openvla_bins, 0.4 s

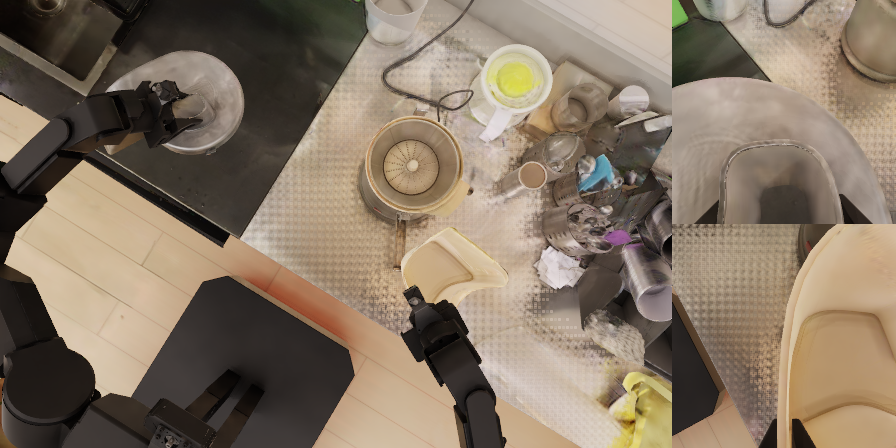R 149 151 1046, -20 -38 91, 86 -51 -2, 5. L -266 -209 1069, 70 -22 68, 37 93 -8, 43. Camera 1392, 0 -9 -100

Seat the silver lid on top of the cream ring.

92 125 127 128 127 115 0 119 119 114 127 128 131 0
